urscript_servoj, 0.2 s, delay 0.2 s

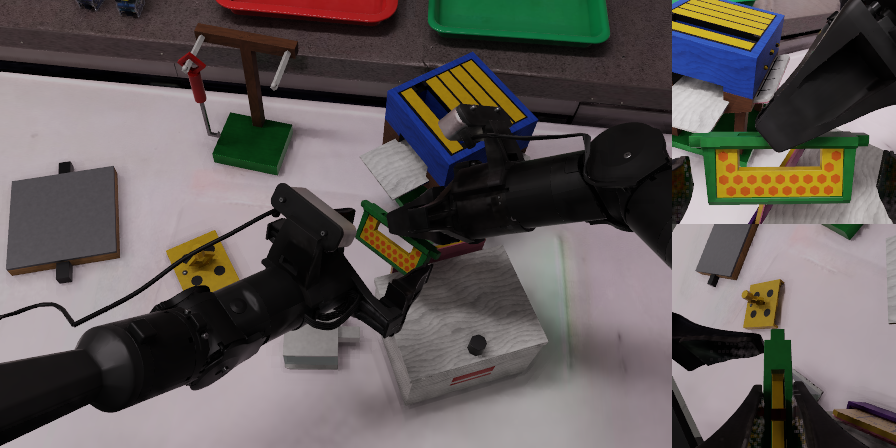R joints 19 103 -74 59 52 -43, 351 -13 189, 14 77 -62, 56 -58 -59, 15. L joints -41 88 -41 8 -23 -17, 320 5 182, 68 -63 -38, -62 -77 15, 99. Camera 2 15 752, 51 6 -86, 11 -99 0
servoj([0.3250, 1.7958, -1.2878, 1.0267, 0.9121, -0.7558]) # right
rq_move(216) # right
servoj([-0.7137, 1.5415, -0.7086, 0.1341, -0.4010, -0.2925]) # left
rq_move(2) # left

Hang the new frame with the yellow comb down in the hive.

servoj([0.3337, 1.7969, -1.4700, 0.8073, 0.8160, -0.6155]) # right
rq_move(255) # right
servoj([-0.6564, 1.3797, -0.5443, 0.0715, -0.3266, -0.2544]) # left
rq_move(0) # left
